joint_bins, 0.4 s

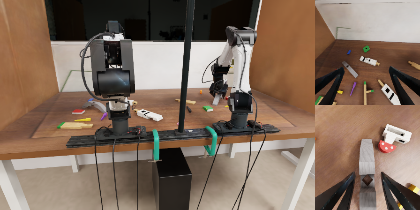R joints -9 109 60 -12 16 27, 410 -363 34, 40 -34 -85, -64 -76 0, 56. L joints 5 33 40 -31 0 0, 255 271 278, 91 9 -41, 10 -100 0, 99. Camera -597 174 378, 93 -11 -36, -12 -99 0

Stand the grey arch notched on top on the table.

128 128 127 128 127 127 142 128 128 128 128 128 128 254
